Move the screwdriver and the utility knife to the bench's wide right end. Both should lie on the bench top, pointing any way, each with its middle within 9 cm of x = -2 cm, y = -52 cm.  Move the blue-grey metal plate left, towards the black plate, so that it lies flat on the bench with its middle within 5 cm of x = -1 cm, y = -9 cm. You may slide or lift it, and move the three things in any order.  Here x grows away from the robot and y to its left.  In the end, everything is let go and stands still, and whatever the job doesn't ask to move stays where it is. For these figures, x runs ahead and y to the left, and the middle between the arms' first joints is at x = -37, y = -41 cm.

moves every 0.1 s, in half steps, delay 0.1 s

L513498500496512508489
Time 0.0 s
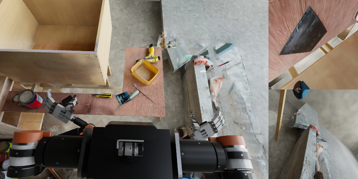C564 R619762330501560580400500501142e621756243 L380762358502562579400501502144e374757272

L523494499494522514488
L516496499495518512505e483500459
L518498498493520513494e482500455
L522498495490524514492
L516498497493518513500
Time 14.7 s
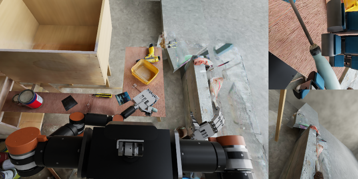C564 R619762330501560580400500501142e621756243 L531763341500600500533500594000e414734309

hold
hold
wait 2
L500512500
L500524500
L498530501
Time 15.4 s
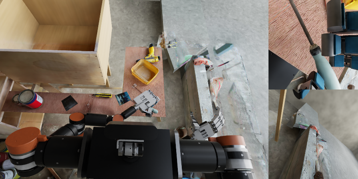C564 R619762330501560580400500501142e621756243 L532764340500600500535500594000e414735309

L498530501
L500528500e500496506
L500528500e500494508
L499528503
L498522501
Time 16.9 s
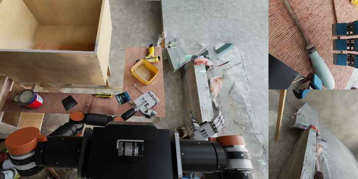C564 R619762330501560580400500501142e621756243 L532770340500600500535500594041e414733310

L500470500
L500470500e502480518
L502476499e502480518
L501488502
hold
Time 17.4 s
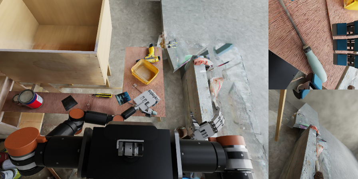C564 R619762330501560580400500501142e621756243 L532764340500600500535500594041e414730313

hold
hold
L488500508500496500500e492506500
L451502530502484499500e467522496
L399504559504470499500e438542488
L347508580504456499500e411556476
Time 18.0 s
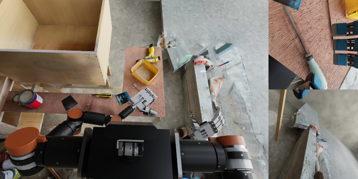C564 R619762330501560580400500501142e621756243 L524763345500600502526498596041e409733312

L300512584503446503500e394560462
L266514576502440508500e386556450
L252512557501440510500e390546442
L263510533498444513500e402534441
L305508513497456511500e423522449
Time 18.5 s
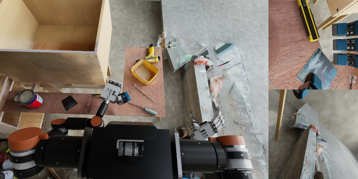C564 R619762330501560580400500501142e621756243 L466765364491600504475494597041e383747302

L380504500498474507500e452510467
L455502497499490504500e484504488
L494500500
hold
hold
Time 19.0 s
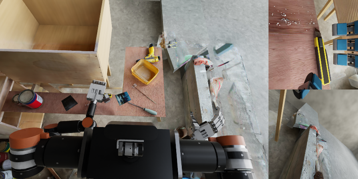C564 R619762330501560580400500501142e621756243 L445766365486599501460493591041e373749296

hold
L495510506499498498500
L493520513499496498500
L492522515500494500500
L493520513
L497522505
L498526501
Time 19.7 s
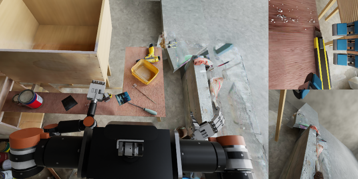C564 R619762330501560580400500501142e621756243 L444770368487599501457493590042e373749295

L500528500e502508485
L500518500e502506487
L499510498500500500490
L500508500500500500490
L500510500500500500491
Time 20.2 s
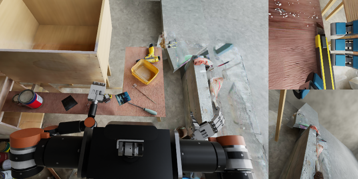C564 R619762330501560580400500501142e621756243 L443775368487599501457493590031e372750293

L500508500500500500491
L497504499501500502480
L499502498500500500481
hold
hold
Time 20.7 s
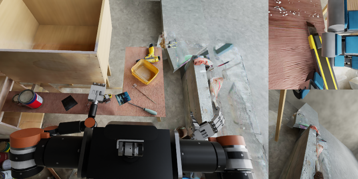C564 R619762330501560580400500501142e621756243 L443776368487599501457493590000e372750293

hold
L500490500
L500478500
L500478500
L503480495
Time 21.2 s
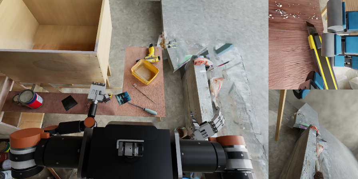C564 R619762330501560580400500501142e621756243 L443774368487599501457493590000e373750293

L505478490
L508476487
L508476485
L508476485
L507476487e519508488
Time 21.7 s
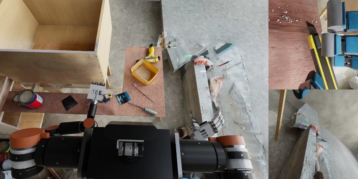C564 R619762330501560580400500501142e621756243 L445768365487599501457493590000e375751293

L507478487e520510485
L506490492
L501498497
hold
hold
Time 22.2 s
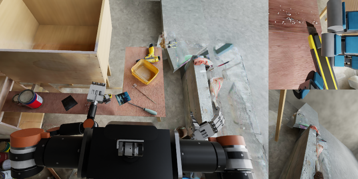C564 R619762330501560580400500501142e621756243 L446765363487599501457493590000e378751292

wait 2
L520498502500504500500e509498510
L570494509501518497500e522488531
L629488512505534494500e536476554
L672484507505546494500e550462572
L694484496503554495500e562446583
L691488486501558497500e565432586
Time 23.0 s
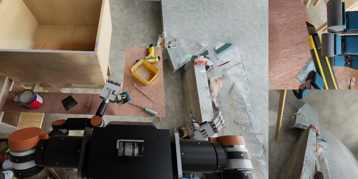C564 R619762330501560580400500501142e621756243 L477763364492600505484494599000e387745304

L672496479499554504500e568420581
L644500478499546509500e571412572
L612498484497540509500e564414555
L579500492497530511500e552424540
L552498498499520509500e540440527
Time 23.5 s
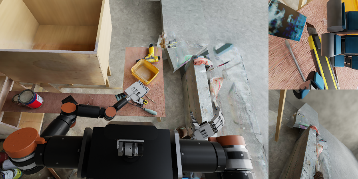C564 R619762330501560580400500501142e621756243 L516763358491599504528498596000e403726322

L528498502500512506500e523464514
L509498503e510486505
hold
hold
hold
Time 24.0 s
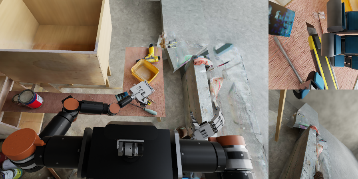C564 R619762330501560580400500501142e621756243 L521763358487599505536500593000e408718325

hold
L500512500
L500524500
L499528498
L499528498
L499528498
L500530500499498498500
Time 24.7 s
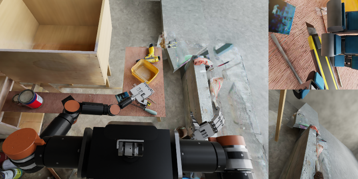C564 R619762330501560580400500501142e621756243 L521769358487599505535500593000e409721323

L500530500
L497520499
L497514499
L500514500
L500508500501500502528e503494503
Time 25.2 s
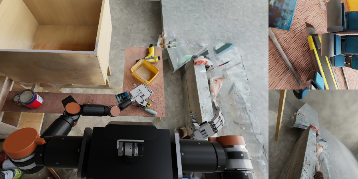C564 R619762330501560580400500501142e621756243 L521774358488599505535500594000e409724321

L500500500501500502528e502490508
L500492500500500500529
L500490500500500500517
L501482502500500500508
L500474500
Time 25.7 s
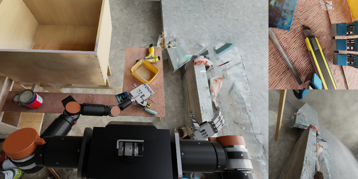C564 R619762330501560580400500501142e621756243 L521774358487599505535500594040e409723322

L500470500
L500472500
L500472500
L500472500
L501472502
